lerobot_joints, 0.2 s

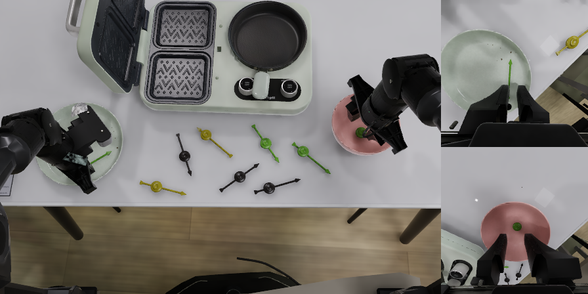R joints 7 100 -64 0 53 69, 332 -248 61, 6 2 -100, -87 -48 -6, 31. L joints 4 94 -44 -9 43 67, 266 297 44, 5 -7 -100, -84 -55 -1, 12. Camera 2 -4 857, 34 4 -94, 0 -100 -4
{"right_j1.pos": 7.3, "right_j2.pos": 99.7, "right_j3.pos": -63.9, "right_j4.pos": 0.1, "right_j5.pos": 53.1, "right_j6.pos": 68.9, "right_grip.pos": 37, "left_j1.pos": 3.9, "left_j2.pos": 93.6, "left_j3.pos": -44.3, "left_j4.pos": -9.1, "left_j5.pos": 43.1, "left_j6.pos": 66.9, "left_grip.pos": 14}

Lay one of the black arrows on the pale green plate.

{"right_j1.pos": 7.6, "right_j2.pos": 97.3, "right_j3.pos": -67.0, "right_j4.pos": 6.2, "right_j5.pos": 60.0, "right_j6.pos": 68.1, "right_grip.pos": 39, "left_j1.pos": -4.6, "left_j2.pos": 90.9, "left_j3.pos": -44.4, "left_j4.pos": -8.9, "left_j5.pos": 44.9, "left_j6.pos": 57.6, "left_grip.pos": 13}
